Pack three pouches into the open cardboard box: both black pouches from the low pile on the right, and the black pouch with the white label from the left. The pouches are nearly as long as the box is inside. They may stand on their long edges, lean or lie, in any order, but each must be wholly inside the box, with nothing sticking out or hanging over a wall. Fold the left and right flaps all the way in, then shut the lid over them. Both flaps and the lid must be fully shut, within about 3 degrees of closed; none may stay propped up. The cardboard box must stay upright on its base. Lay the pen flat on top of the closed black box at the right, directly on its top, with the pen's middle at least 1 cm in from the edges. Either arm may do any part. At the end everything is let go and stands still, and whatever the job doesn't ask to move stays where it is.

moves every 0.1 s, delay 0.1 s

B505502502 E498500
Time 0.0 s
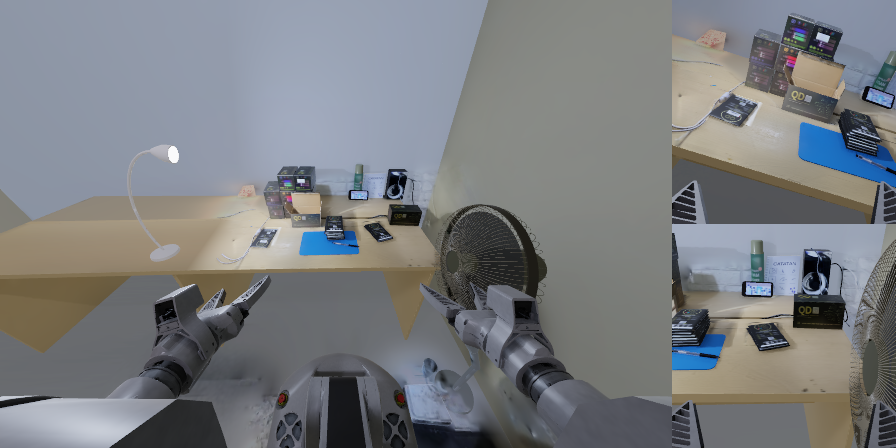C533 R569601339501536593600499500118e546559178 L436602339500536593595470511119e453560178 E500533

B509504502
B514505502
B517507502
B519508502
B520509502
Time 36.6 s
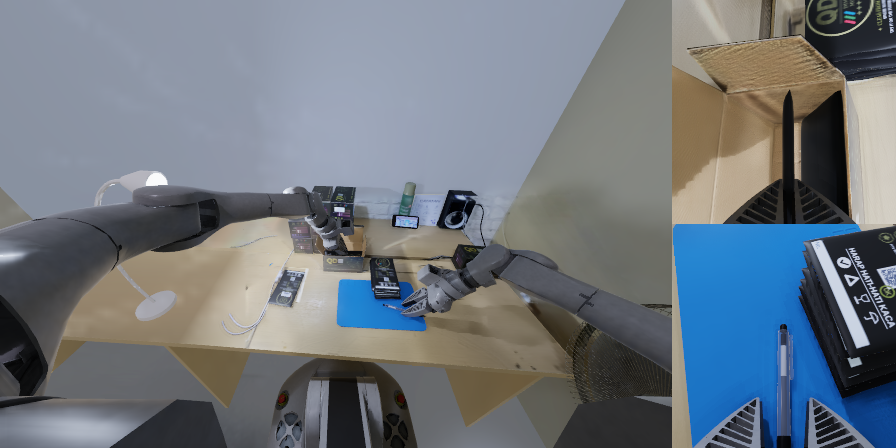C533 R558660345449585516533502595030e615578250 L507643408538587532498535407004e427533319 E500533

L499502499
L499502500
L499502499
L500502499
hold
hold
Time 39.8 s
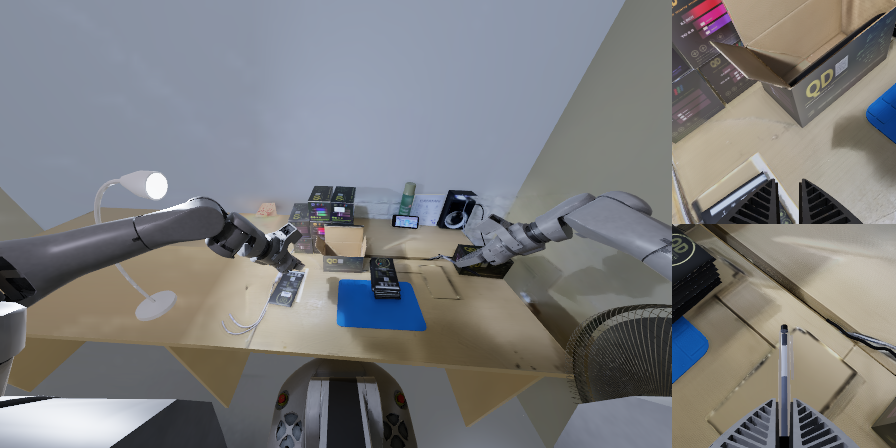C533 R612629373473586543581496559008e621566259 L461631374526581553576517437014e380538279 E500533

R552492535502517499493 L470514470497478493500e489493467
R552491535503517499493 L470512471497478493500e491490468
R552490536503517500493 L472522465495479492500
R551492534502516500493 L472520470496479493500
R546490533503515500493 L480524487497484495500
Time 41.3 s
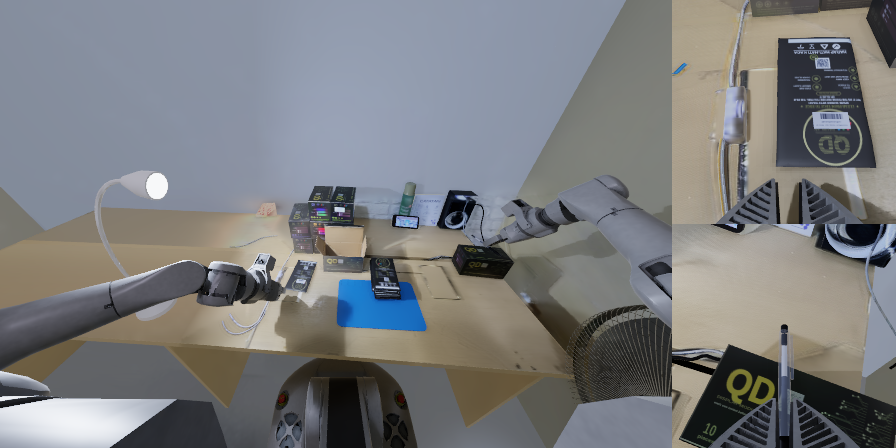C533 R652627398497585553598491519008e611563285 L443652363511581557598499482014e377549264 E500533

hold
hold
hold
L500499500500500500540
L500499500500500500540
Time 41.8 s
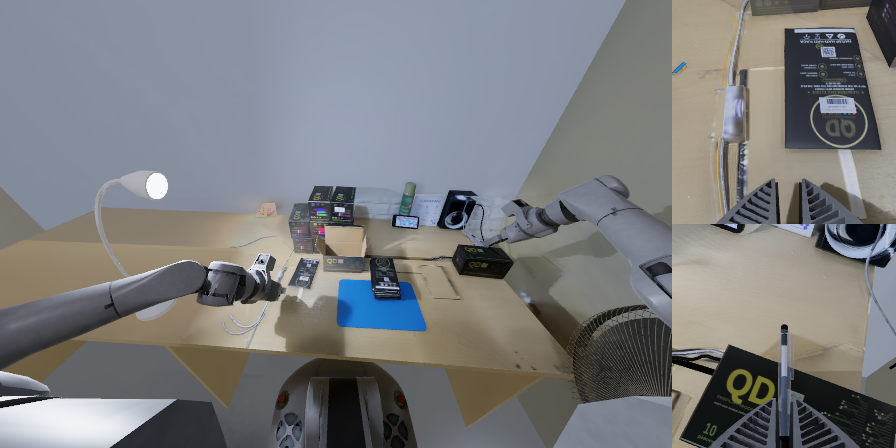C533 R652626398497584553598491519008e611563285 L444652363511581557598498482033e377549264 E500533

L500500500500500500540
L500500500500500500540
L499499500500500500540
L499500500500500500533
L500500500500500500518
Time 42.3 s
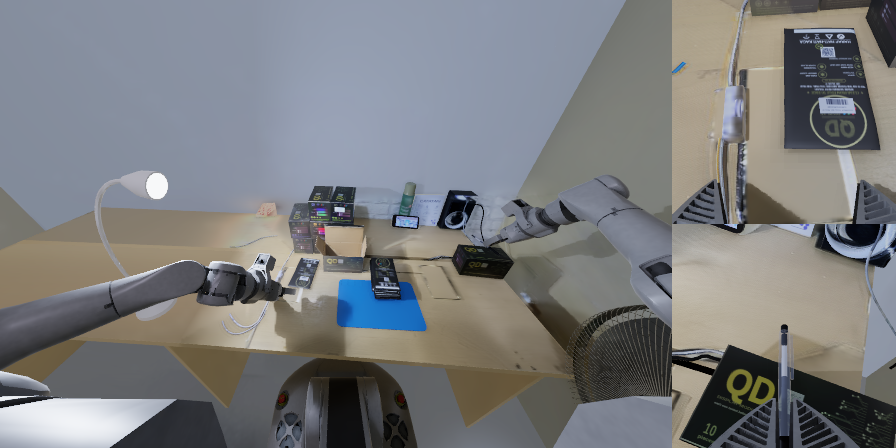C533 R652626398497584553598491519008e611563285 L444652363512581557598498482099e377549264 E500533

L500500500500500500507
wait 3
L500500501
hold
R500501500 L507500512
L514501522
R500504500 L524499538e521538525
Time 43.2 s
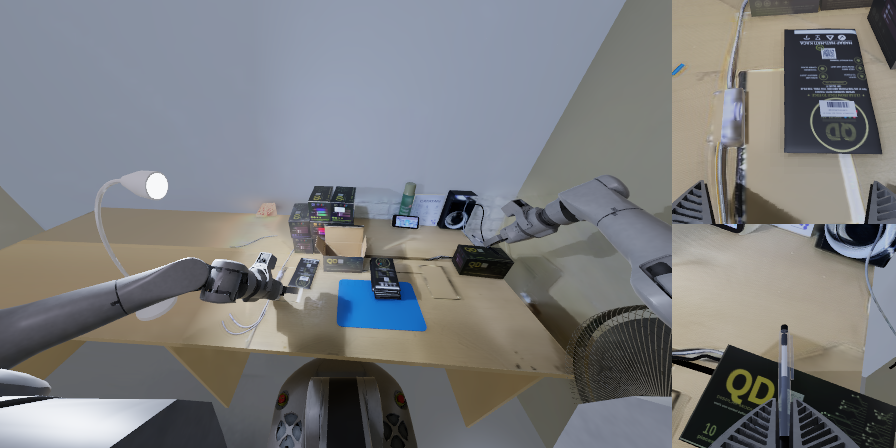C533 R652627398497584553598491519008e611563285 L446653366511582556598498483110e380554268 E500533

R500506500 L530498550e529540535
R499510500 L533501549
R498512500 L530501546
R497513499 L519505532
R498514499 L512510518
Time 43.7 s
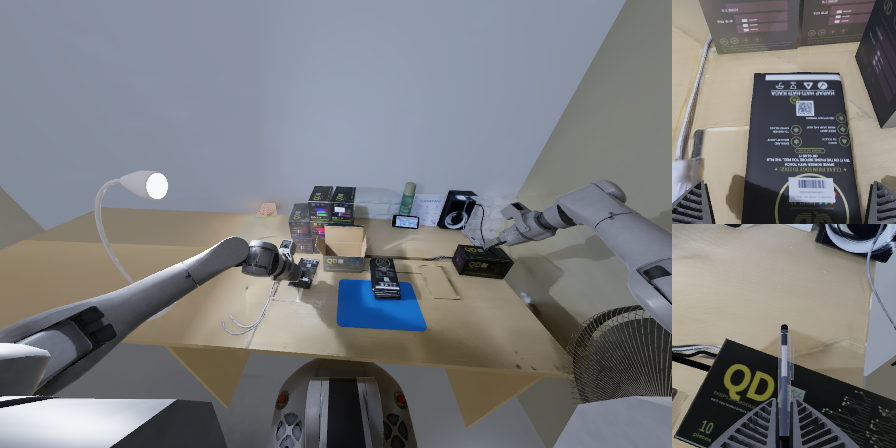C533 R652630398498584553598491518008e610564285 L457655385511582556598498483110e391566281 E500533

R498513500 L505513507
R498512500499500501493 L502511503
R498509500 L500507502
R498505501 L500506501
R499502502 L500504500
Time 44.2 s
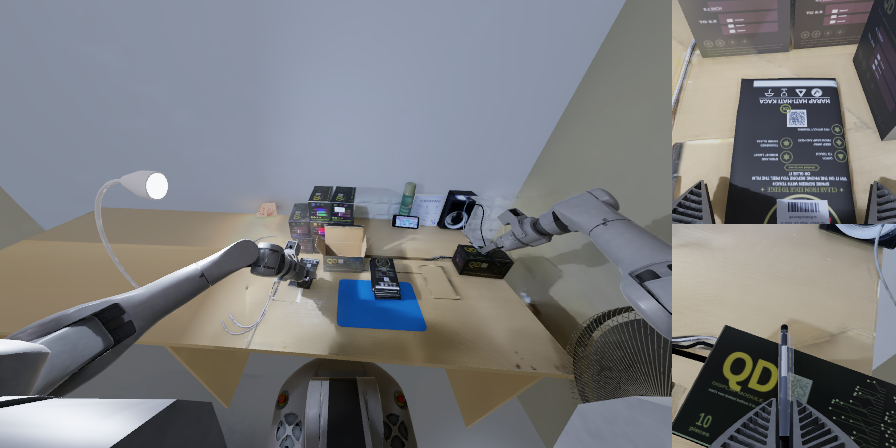C533 R652635397497585553598492518008e609566285 L459660388512581557598498482110e394569284 E500533

L500503499
L500502500
hold
hold
hold
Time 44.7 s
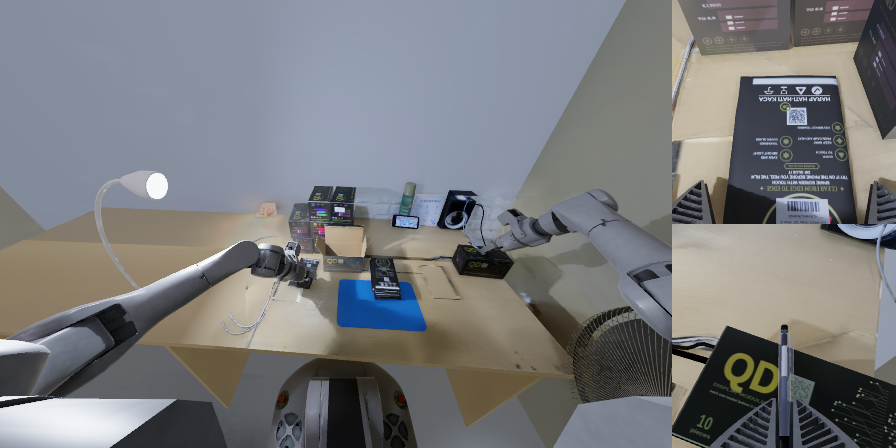C533 R651636397497585553598493518008e609566285 L459660388512581557598498483110e394569284 E500533

hold
hold
hold
R500500499500500500525 L500502499500500500495
R499500499500500500525 L500503499500500500495
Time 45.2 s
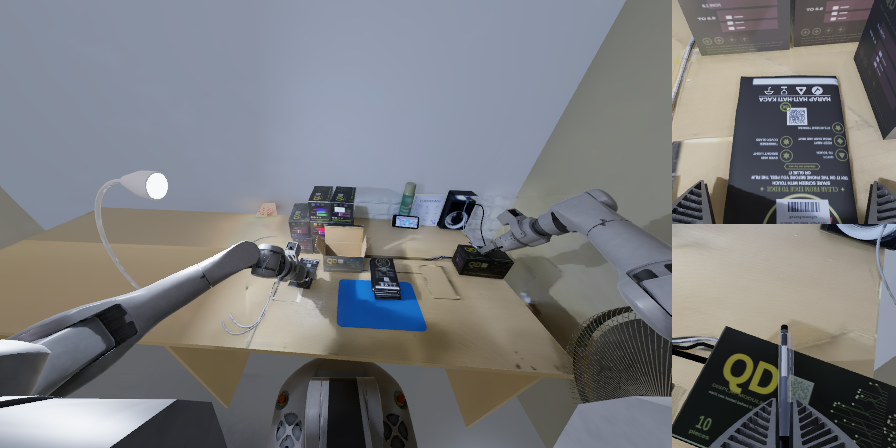C533 R652636397497585553598492518012e609566285 L459661388512581557598498482109e394569284 E500533

R500500500500500500519 L500502500500500500491
L500501500500500500491
L500500500500500500491
L500500500500500500491
L500500500500500500491
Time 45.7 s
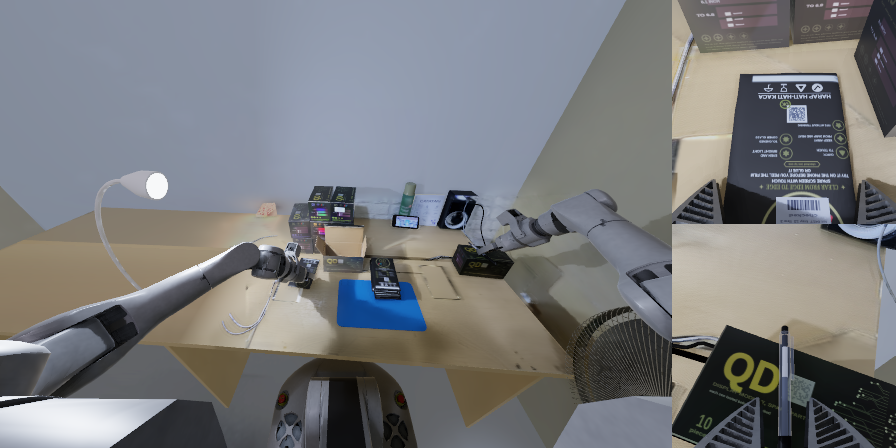C533 R651636397497585553598492518030e609566285 L459661388512581557598498482093e394569283 E500533

L500500500500500500491
L501500500500500500491
L501500500500500500491
L501500499500500500491
L500500499500500500491
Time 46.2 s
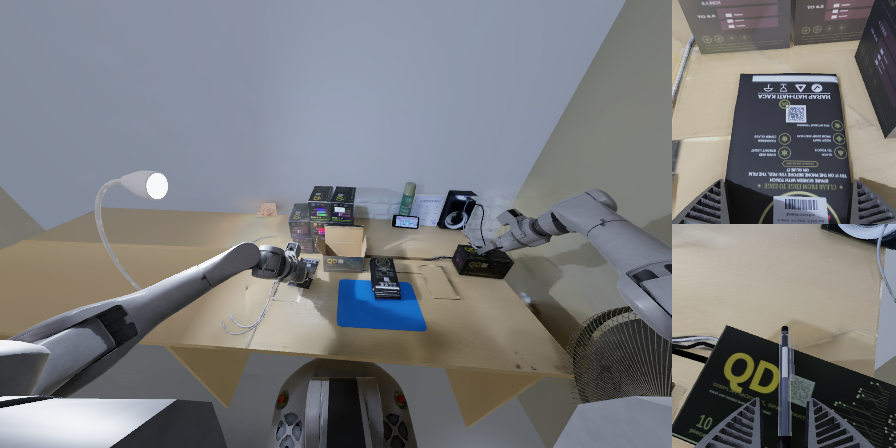C533 R651636397497585553598492518030e609566285 L459661388511581557598498483084e394569283 E500533

R499489495 L499491496501500499495
R499477491 L498483492502500499495
R489476486501499503500 L494474480504499496495
R479479485501497505500 L492470468506499493505
R463490483501495508500 L489471456508499493500
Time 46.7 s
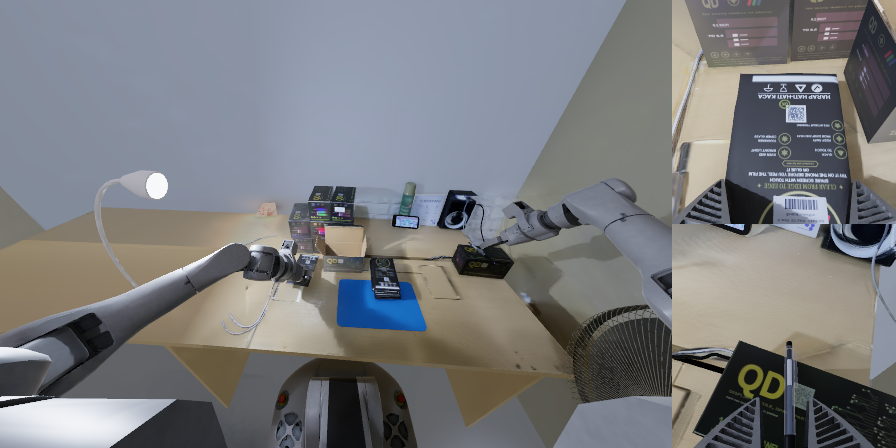C533 R650624398495583555598494519030e613563283 L460650388515577561598495482084e389564281 E500533

R450494485503495510500 L489473450508499492500
R442501483502494511500 L500478455508499491500e477472451
R440505482501493512500 L509483463508499490500e488484460
R438504484502493513500 L531492476510499488500
R437502485503493513500 L545494491512499487500
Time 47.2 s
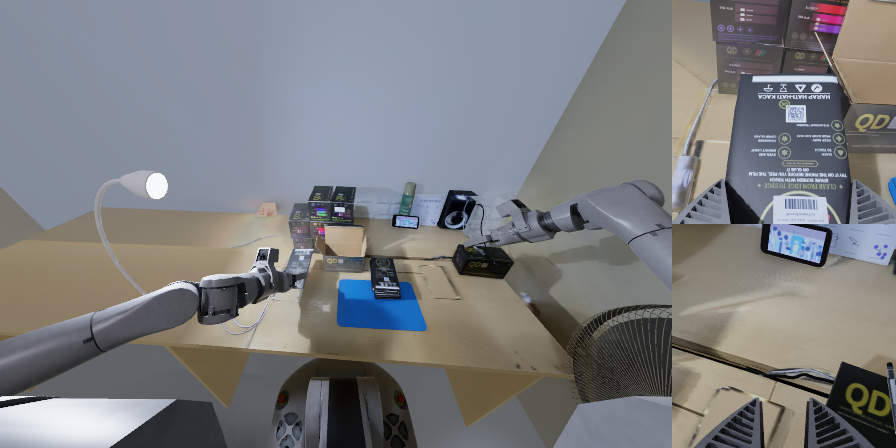C533 R622616392472575560595512529030e615569272 L461635371526559576596480482084e379558259 E500533

R436503484503493513500 L556487505513498484500
R437502484502493513500 L555482513514497484500
R437501485502493513500 L556482515515497484500e541563486
R438498486503493513500 L555479517516497484500e549560487
R437497486504493513500 L555483514515497483500
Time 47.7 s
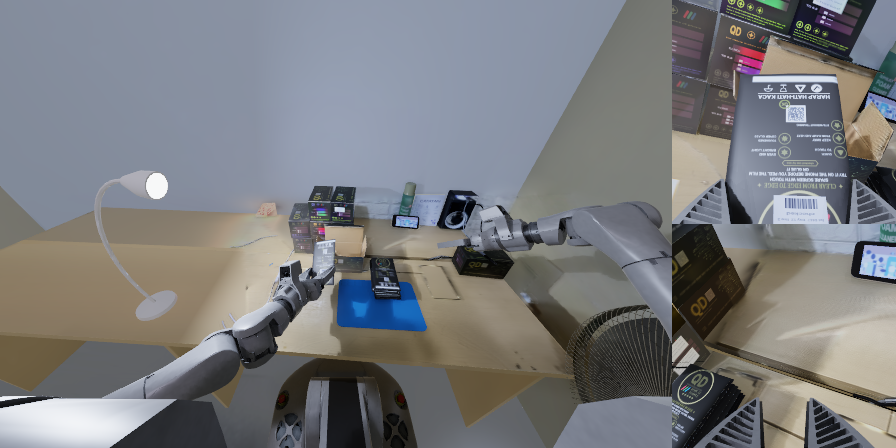C533 R595614387452564560587527541030e611578265 L487630375536533587590463477084e391580252 E500533

R436497486504493513500 L555483514515497483500
R437496487504493513500e486518485 L548481516514497485500
R439494488504494513500e486516486 L543481516513497487500
R441495488504494512500 L524487511508498492500
R438496487503493513500 L507493507502499497500e515506499
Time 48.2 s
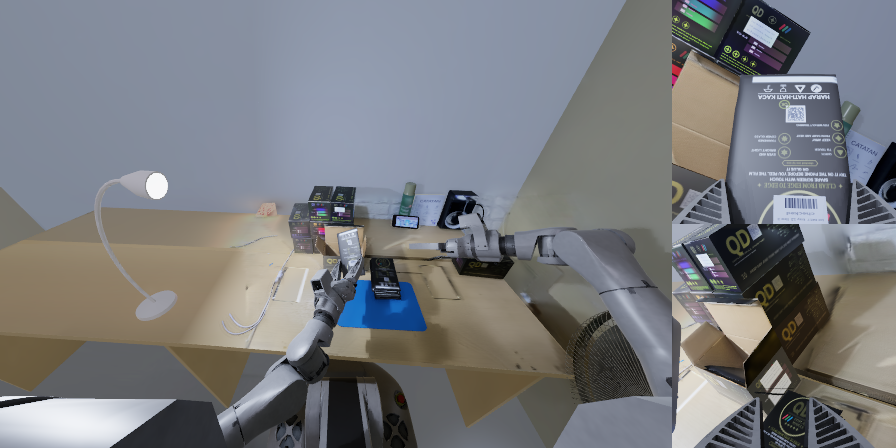C533 R565610382433546558574541553030e603588259 L513625379537504593580448470084e416599251 E500533

R438495488504493513500 L499496504e504502497
R438493488504493513500
R441494491503494512500 L501498500
R446496496503495510500 L500497500
R457499505502498507500 L500498500
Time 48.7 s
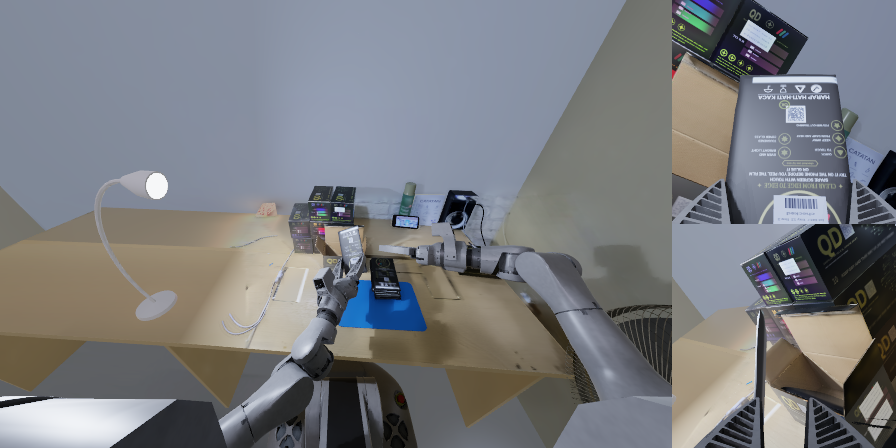C533 R533607377418526551557552564030e591596257 L513623381537502593579447470084e419600251 E500533

R467502512501499503500
R483502509
R496499505
R501500502
R501501501
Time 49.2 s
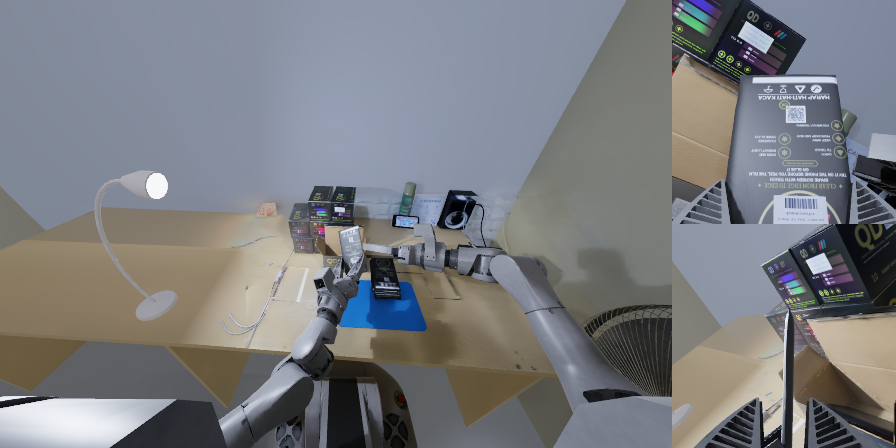C533 R525608380417523550554553565030e585599259 L513623380537502593579447470084e419600251 E500533

R501502501
R501502501
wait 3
R493502504500502500495
R486504508499503500495
R480503507499502501491
R481503508499502501491
R488500505499502500491
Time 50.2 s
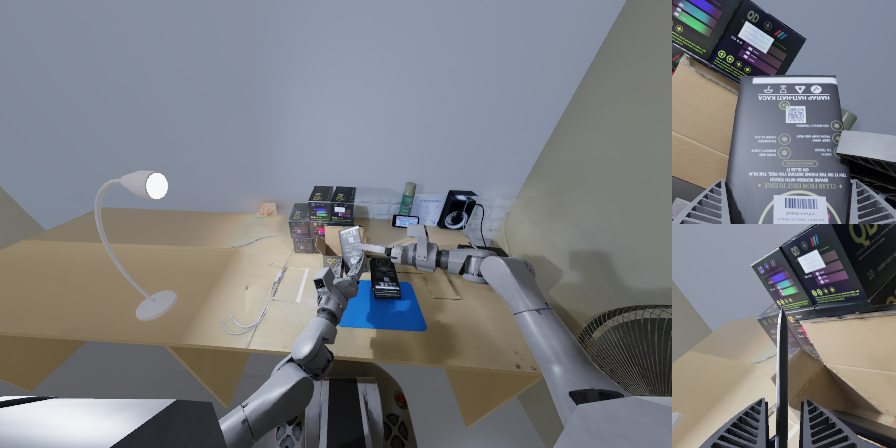C533 R520610384419524554557553562020e581600259 L513623380537502593579447470084e419600251 E500533

R495498501500500500492
R498498499500499500493
R499499499500500500495
R499499499500500501495
R499498499500499501495
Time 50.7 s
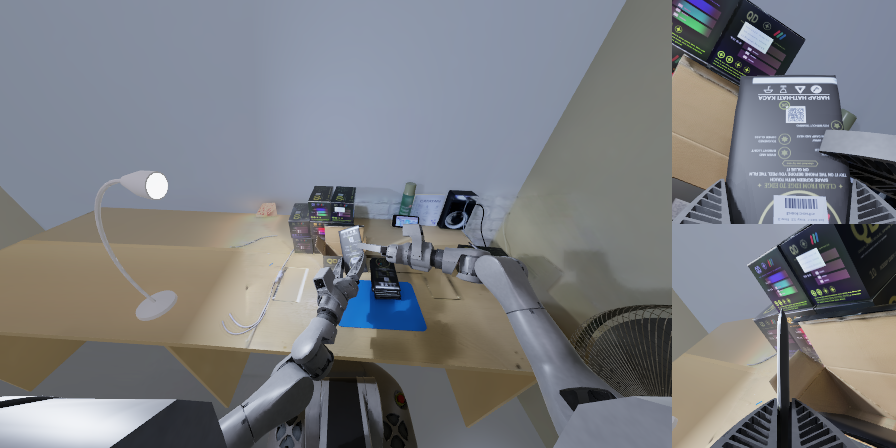C533 R518610385420524555558553561005e579600260 L513623380537502593579447470084e419600251 E500533

R499499499
hold
hold
R499499499500500500505
L500500500500499500529
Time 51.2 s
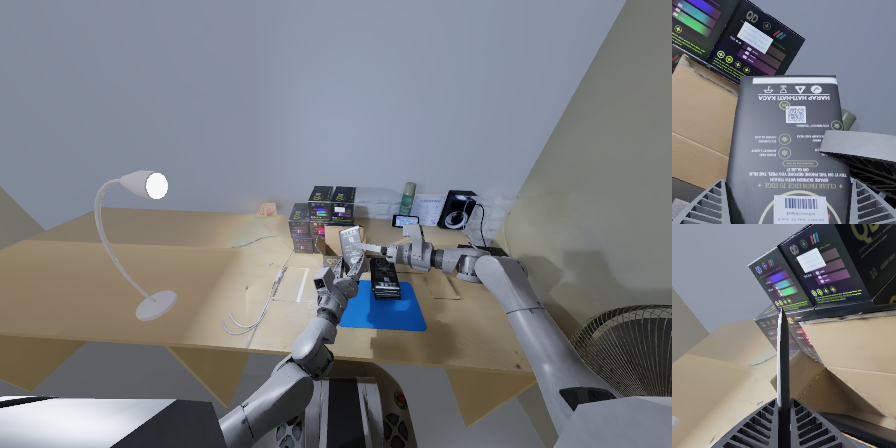C533 R518610385420524555558554561004e579600260 L513623380537502593579447470084e419600251 E500533

L500500500500499500529
L501500500500500500517
hold
hold
hold
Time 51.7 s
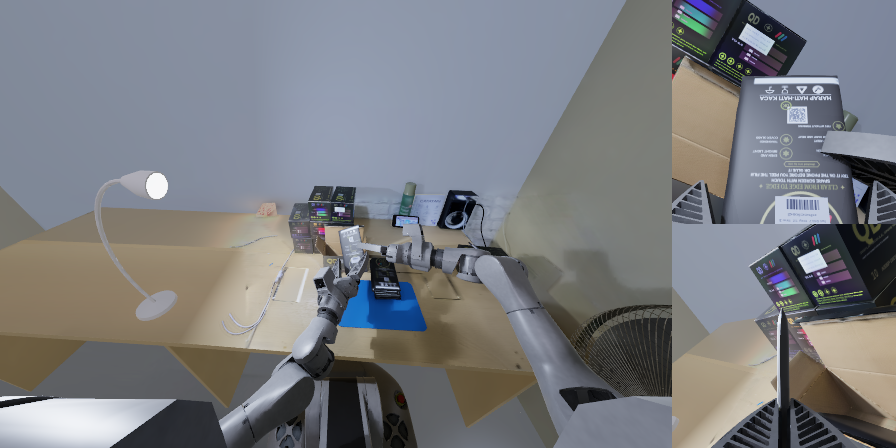C533 R518610385420524554558553562004e579600260 L513623381536502593579447470110e417599250 E500533

hold
L492499486499501500500
L483498472498501500500
R499500501501499498500 L468499483491502501500
R498499503501498495500 L458499500484504501500
R495497507503496488500 L454493515482507502500
R494495511505495483500 L454493522480508503500e448455517
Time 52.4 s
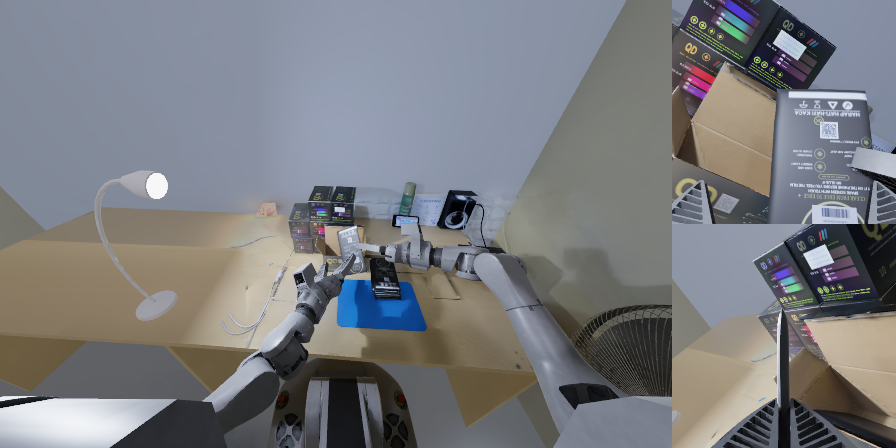C533 R517610384419527552558551563004e580599262 L498622377540517590578442476110e403591248 E500533

R494492513506494481500 L453489527480508504500e457453524
R495491515506493480500 L456489526479509503500
R496490516507493479500 L452488529480509504500
R497488518507494479500 L447487533480508504500
R496488518507494479500 L448485533482506504500
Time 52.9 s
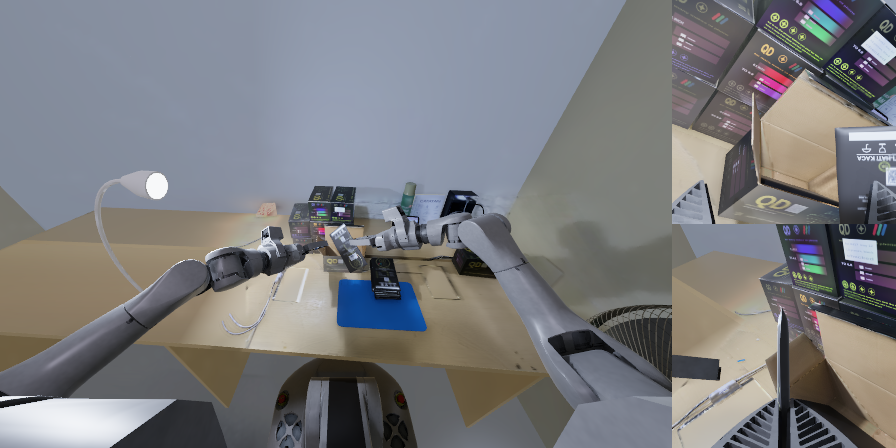C533 R511609388426550545562526574004e586591277 L475620389550551570578438490110e384568262 E500533

R497486518507493479500 L451480534485505503500e500466550
R498486518507493479500e509464540 L471482523493503502500e503482530
R498485518508494479500 L491482513
R499485519508494480500 L503493502
R497485517508494480500 L502497500
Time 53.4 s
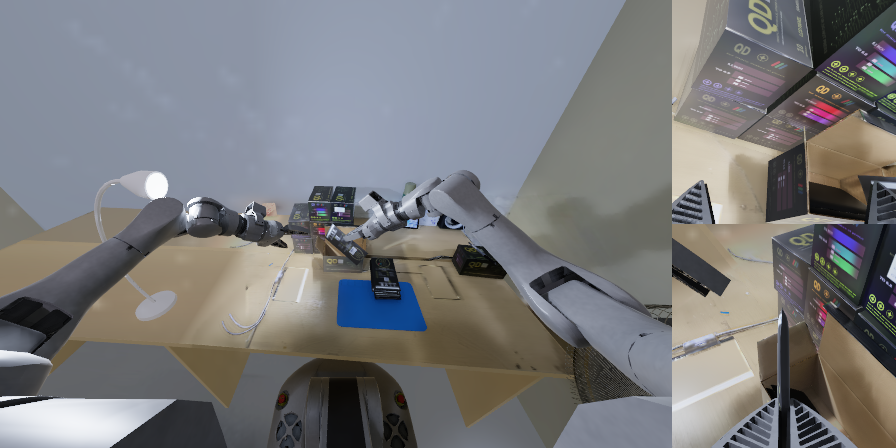C533 R506608392442570541555497583004e589577295 L459615399551564557580440496110e383556277 E500533

R496485517507494480500 L502498499
R494485516507493480500 L502498499
R494483517508493481500
R493482517508494481500
R493483515507494483500e485451527
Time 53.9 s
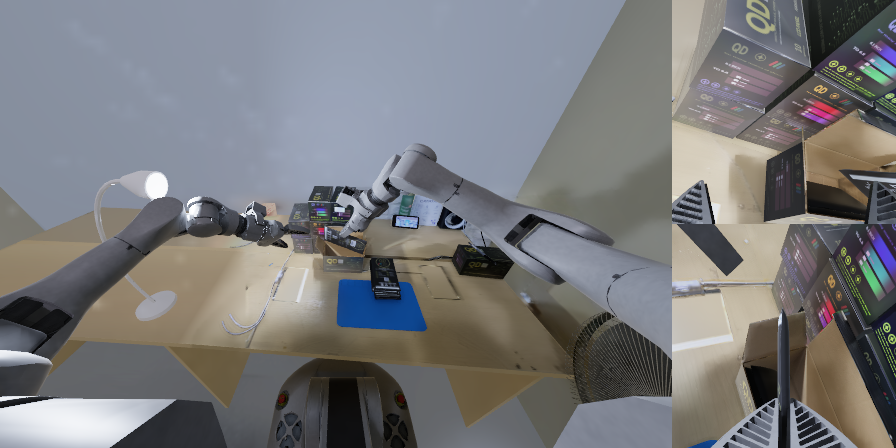C533 R503608396464584541538473589004e584560310 L460615399552564557580440496110e383556277 E500533

R494480517507495484500
R497483514505497491500
R498485510503499498500
R501494506
R501499503
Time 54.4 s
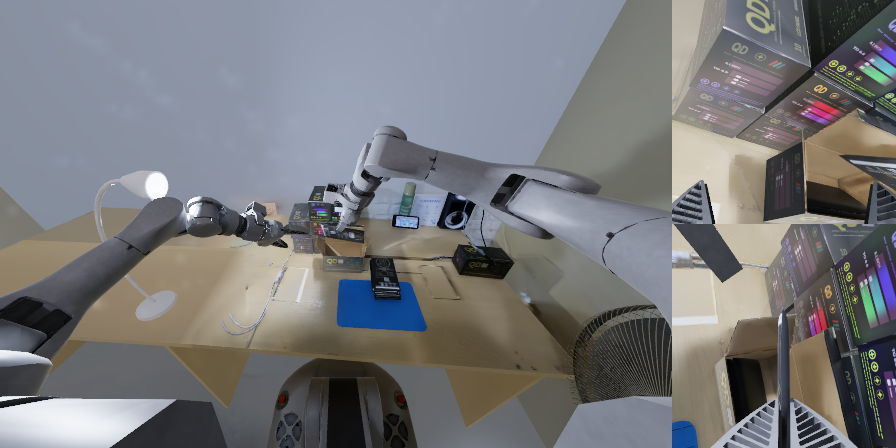C533 R501604400477587544527462589004e579545318 L460615399552564556580440496110e383556277 E500533

R501499502
R501499502
R501499502
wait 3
R501512506501505500500 L500500500500500500495
R501525511501510500500 L500500500500500500495
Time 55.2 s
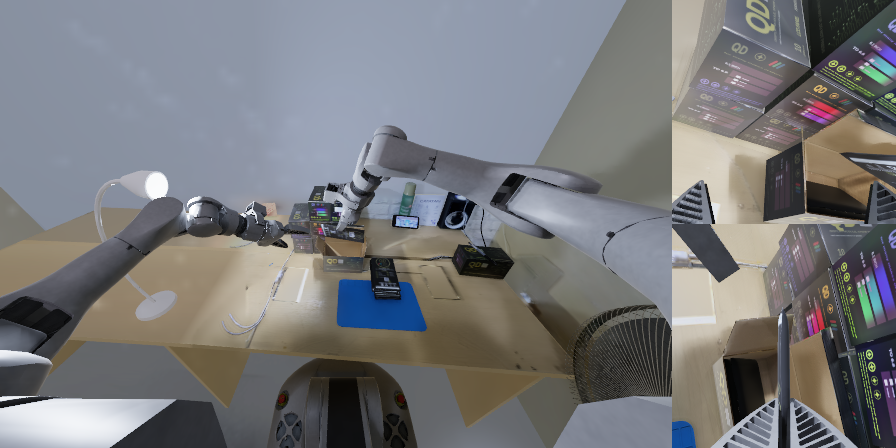C533 R501605401477586545528461588004e579545318 L460615399552564556580440496110e383556277 E500533

R500531510500510499500 L500500500500500500491
R499530509499508499500 L500500500500500500491
R498528502499504500500 L500500500500500500491
R498526497 L500500500500500500491
R499522498499498500500 L500500500500500500491
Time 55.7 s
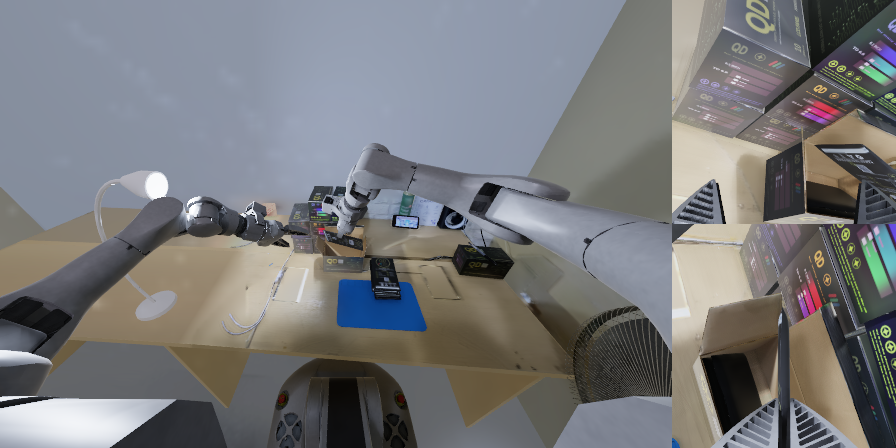C533 R501618405483586548538461584004e574549318 L460615399552564556580440496093e383556277 E500533

R501520501500497500500e510496499 L500500500500500500491
R503517504500491500500e521486500 L500500500500500500491
R505509510501487501500 L500500500500500500491
R507507513501484501500 L500500500500500500491
R507508513501482500500 L500500500500500500491
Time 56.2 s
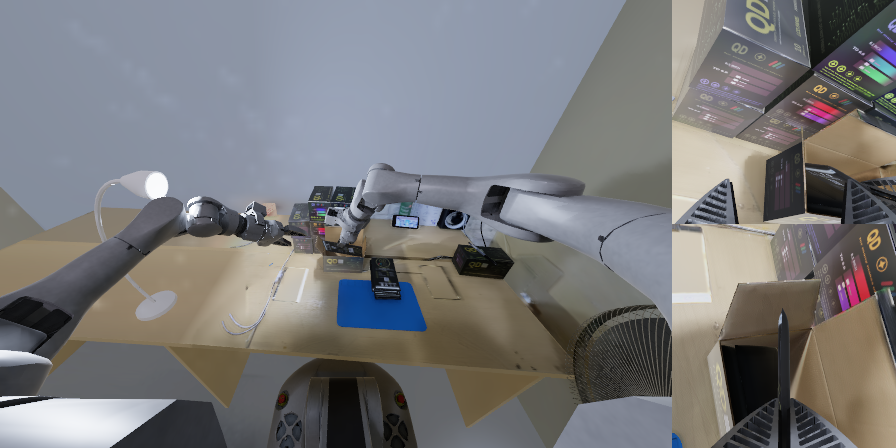C533 R502630405475587542522462590004e581547317 L460615399552564556580440496073e383556277 E500533

R505509512501485500500 L500500500500500500491
R504511510501489501500 L500500500500500500491
R502517507501494501500 L500500500500500500491
R502522506 L500500500500500500491
R501525502 L500500500500500500491
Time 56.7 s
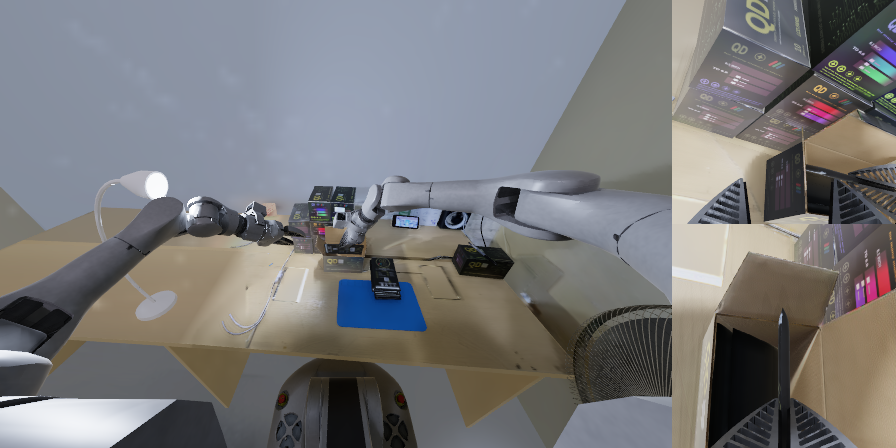C533 R504635410467586539507461592004e585546315 L460615399552564556580440496056e383556277 E500533

R499523502 L500500500500500500491
R499514501 L500500500500500500491
R499508498 L500500500500500500491
R499505497 L500500500500500500491
R499505497 L500500500500500500491
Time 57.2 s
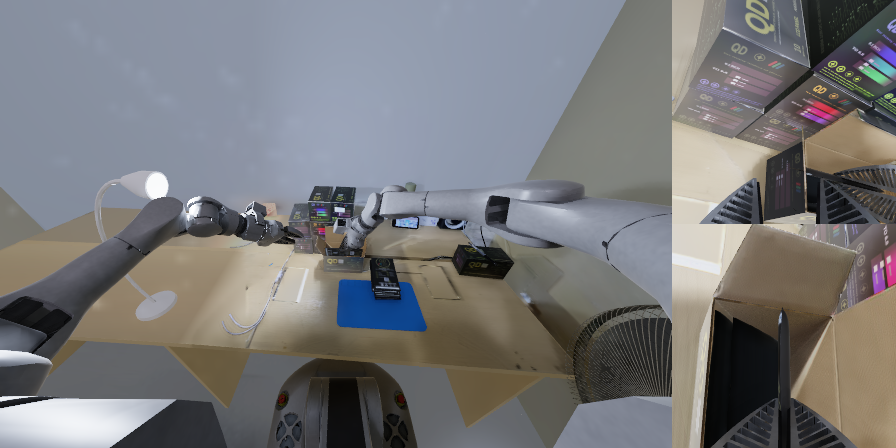C533 R503643408467586539506461592004e583552312 L458617395551564557580440496038e382558273 E500533

R500505497 L500500500500500500491
R500504497 L500500500500500500491
R500503498 L500500500500500500491
R500503498 L500500500500500500491
R500503498 L500500500500500500491
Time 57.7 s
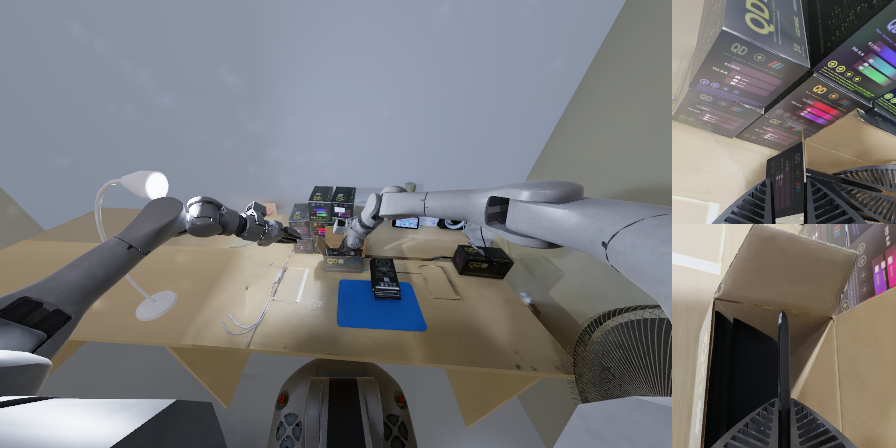C533 R503643408467586539506461592004e583552312 L458617395551564557580440496020e382558273 E500533

R500503498 L500500500500500500494
R500503498
R501503498
R501503498
R500503498
R500503498
R501503498
R501503498499499499514 L500500500500500500495
R501503498499499499509 L500500500500500500495
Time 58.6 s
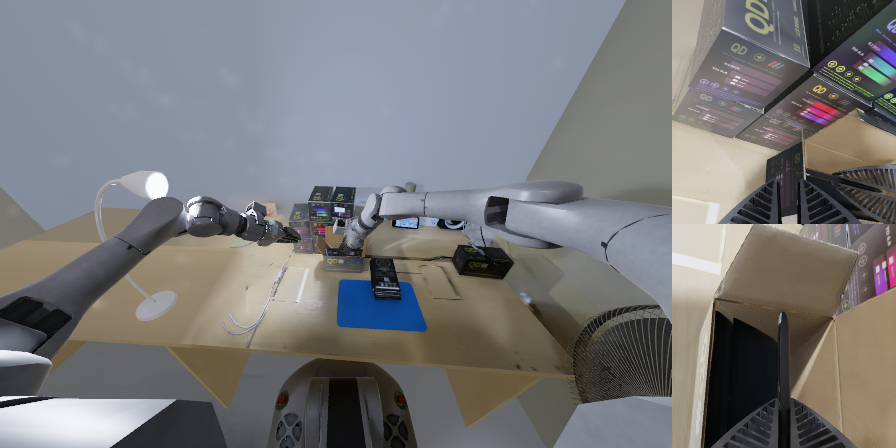C533 R503644407467586539506461592006e582552312 L458617395551564557580440496010e382558273 E500533

L500501500500500500495
R499498501 L500501500500500500495
R499498501
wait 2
R500484497 L500500501500500500505
R500470495
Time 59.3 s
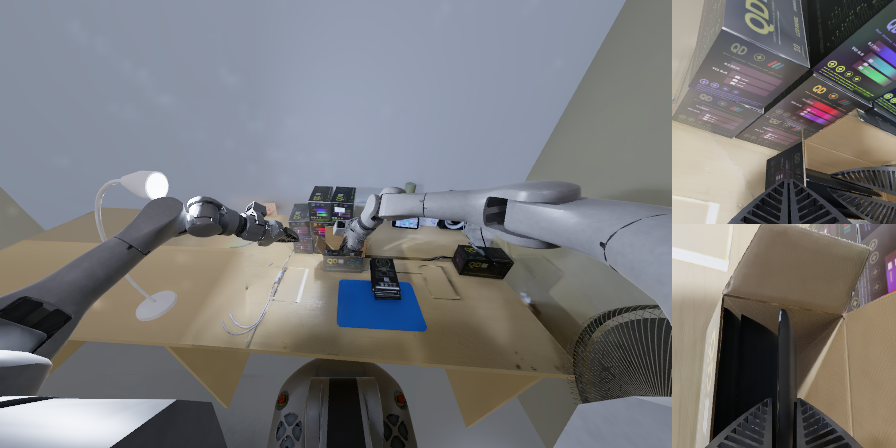C533 R503644406467587538504462592013e583551312 L458617395551564557580440496000e382558273 E500533

R500457494
R501453492
R503457492500503503500
R506462493499506504500e514492496
R513477496497511508500
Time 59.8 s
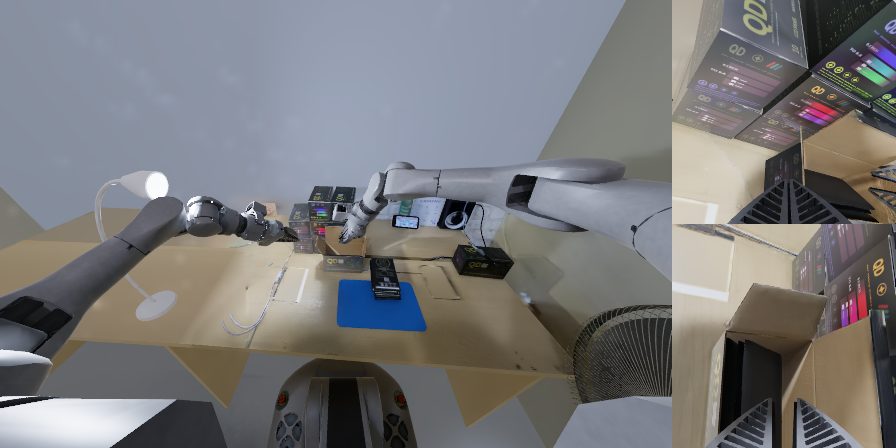C533 R503621403466585539509461592013e589544311 L458616395551564557580440496000e383558273 E500533

R518492495495514511500
R523503495494517512500
R523502496494518513500
R523505494493517513500
R523505494493517513500
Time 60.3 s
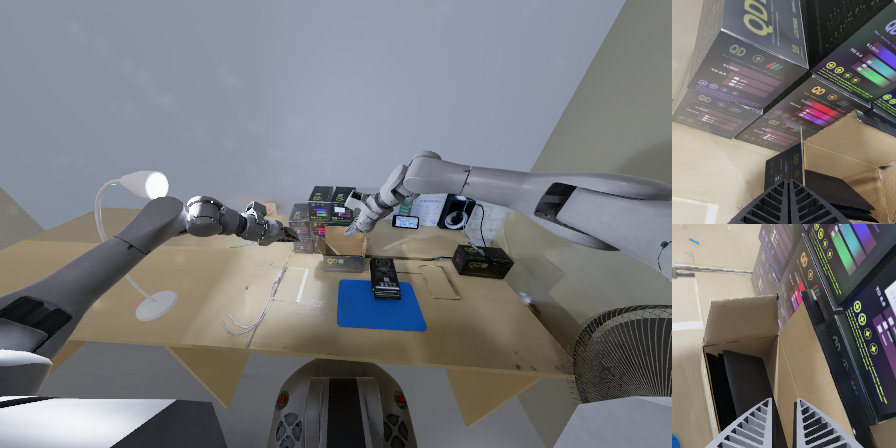C533 R510616402458580543541474587013e597549305 L458617395551564557580440496000e383558273 E500533

R523505495493518513500
R523506495493518513500
R523509496493517513500
R523510497494517513500
R521510499494517513500e509522479
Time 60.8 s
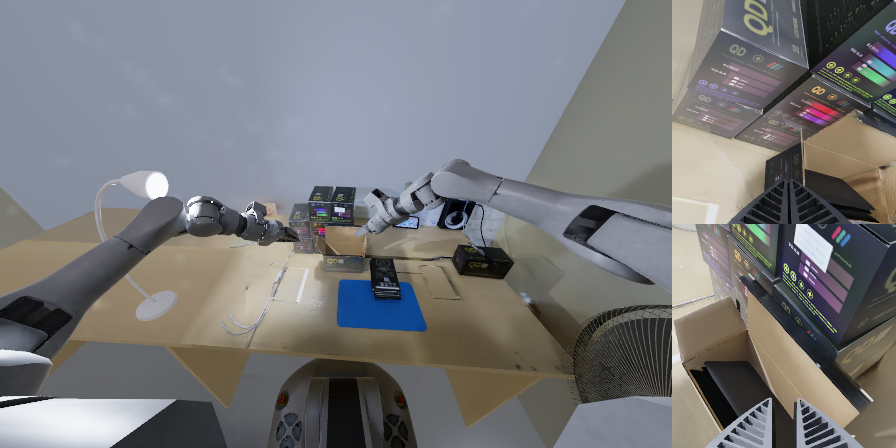C533 R519615403454574549568494573013e604556297 L458617395551564557580440496000e383558273 E500533

R521512500494517513500e507522480
R520518497492517514500 L502502502
R522516499493518514500 L504504505
R523511503494518513500 L514510517
R522512502494517513500 L523516528
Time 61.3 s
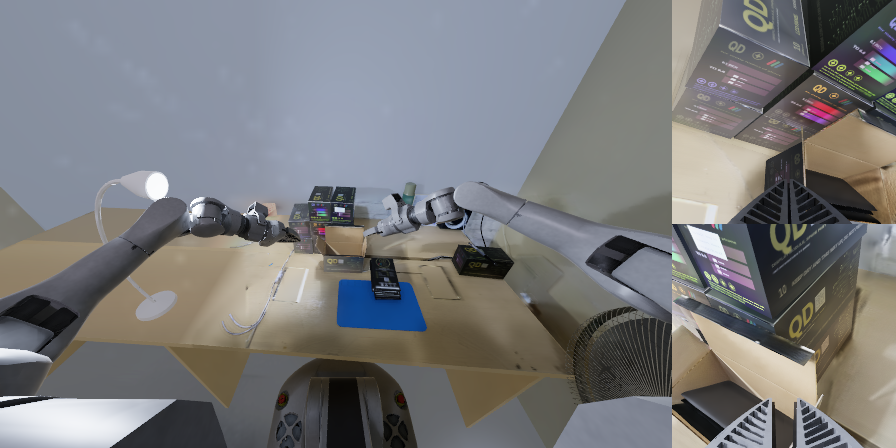C533 R529617405453567558586521546013e608564287 L460620398551565556580440497000e385560276 E500533

R520510502494516512500 L529514535
R519511501495515511500 L529512536
R511507500497509507500 L518503523
R505506498498503502500 L507496510
L500497504
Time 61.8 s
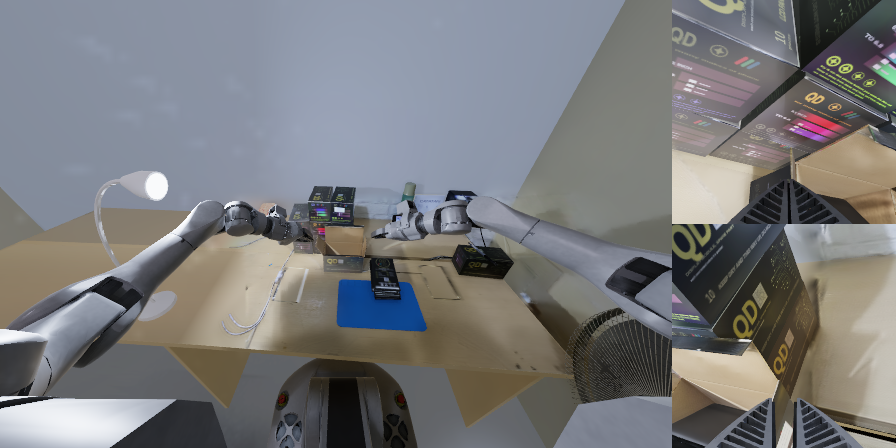C533 R535620406455563563589536528013e611568281 L471627409552565556580440496000e393564287 E500533

L499498502
L499499502
L499499502
hold
hold
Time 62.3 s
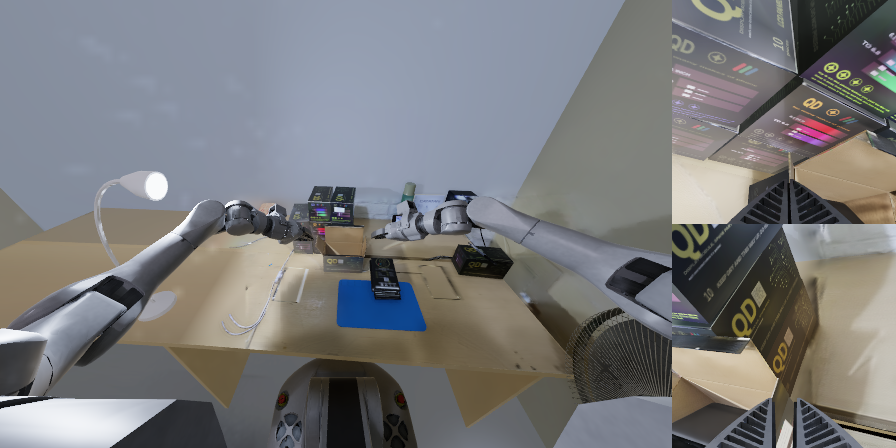C533 R535620406455564562589537528013e611568281 L471626409552564557580440496000e394564287 E500533

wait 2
R499500500500500500495 L503512500
R499502500500500500495 L506524501
R495512500500500500495 L512524499
R491523500500500500495 L514518498
R486527499 L518504497
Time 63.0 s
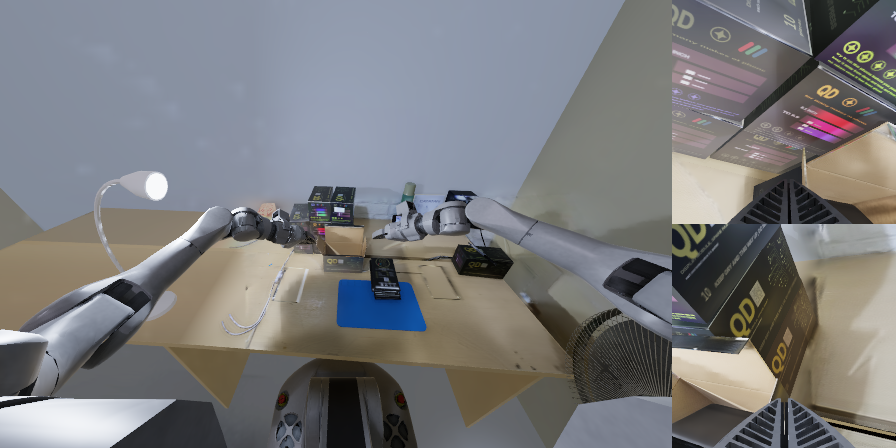C533 R534624407455564563589536527000e610569281 L474633411551564557580440496000e396566288 E500533

R482522499 L519495497
R478512500 L524492497
R476505500500500500505 L526493497
R476505501 L527499497
R476508501 L526504497
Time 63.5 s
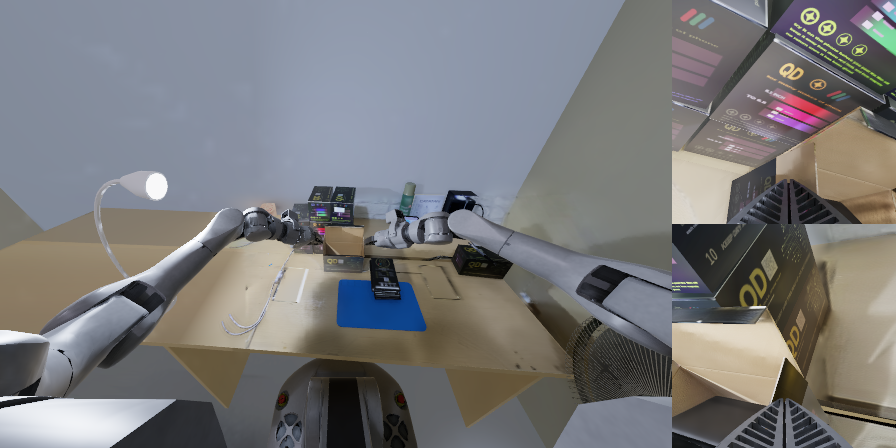C533 R526630407455564562589537527000e605574282 L482632410550565557580440497000e399569290 E500533

R481512502e485513502 L521510497
R485515502e486513500 L516513498
R490516498 L511513497
R494512497 L506512497
R498497499 L503503498
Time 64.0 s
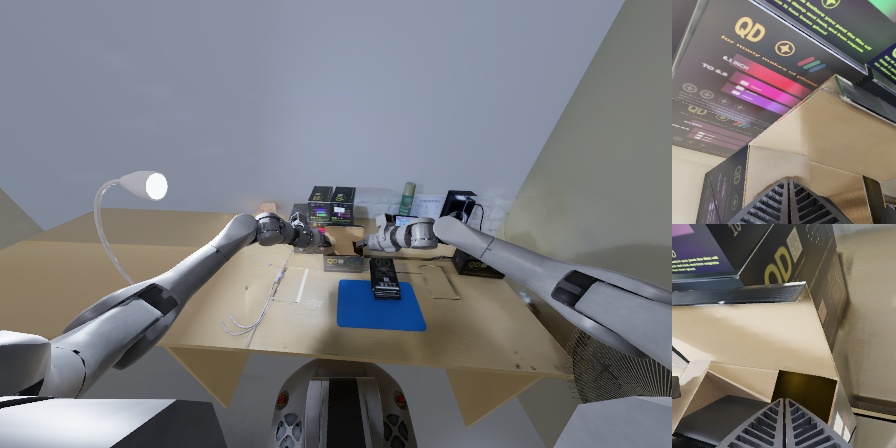C533 R518634408454564562589537527000e600578284 L490636410551564557580440496000e403571291 E500533

R499486499 L502496498
R505469498499499499500 L497482495
R512457498499498497500 L494469492e493500494
R522450498497497495500 L477472483e483499482
R528449496495496494500 L467483470
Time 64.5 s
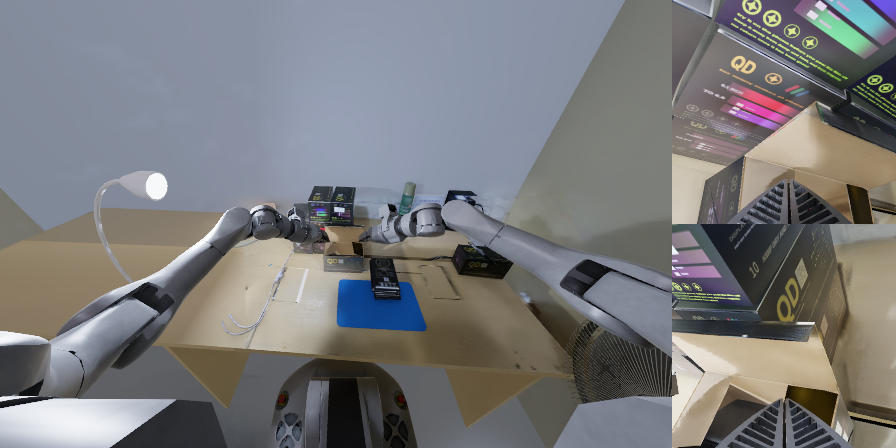C533 R522620405455568558589536528000e601571289 L486626408551563558579439496000e399570287 E500533

R525453509497497494500e496473526 L457489465
R519460520498498495500e486476530 L453490464
R500478533498498498500 L456492465
R491488546 L460494467
R490493530 L478500478
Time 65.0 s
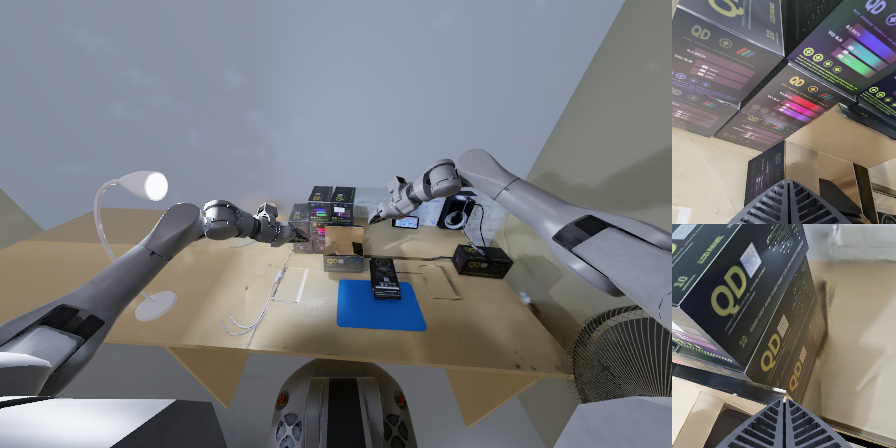C533 R532604418458573554591531528000e599559303 L467615399552563558579439495000e387564279 E500533

R493493510 L495505488e498501493
R498500501 L504502494e502504499
R499502500 L504501496
L503502496
L503502496
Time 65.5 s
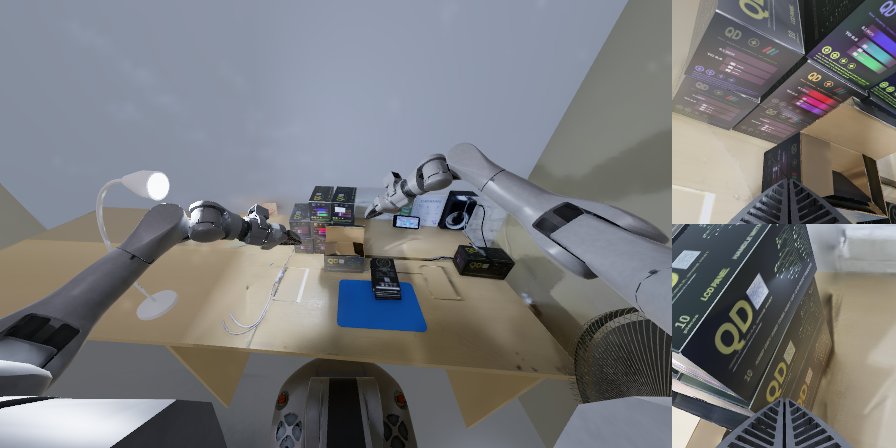C533 R528604420457573554590531529000e593558305 L461618392551564558580440496000e384564270 E500533

L502500498
L501500499
L501500499
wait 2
R498510504 L500499500500500499540
R496519508 L500499500500500499540
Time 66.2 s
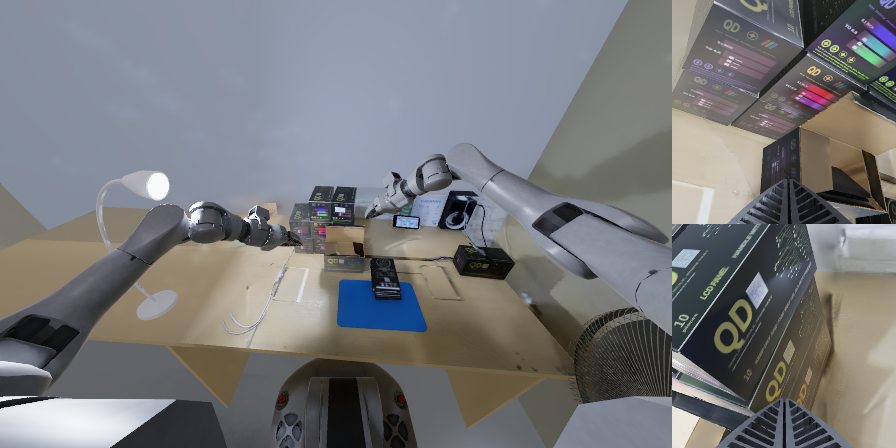C533 R528605420458573554590531529000e592558305 L462618391551564557580440496007e384565270 E500533

R494523509 L500501500500500500540
R493525507500501500500 L499501500500500500525
R494518492 L499501500500500500515
R495510478 L499501500500500500505
R498508470
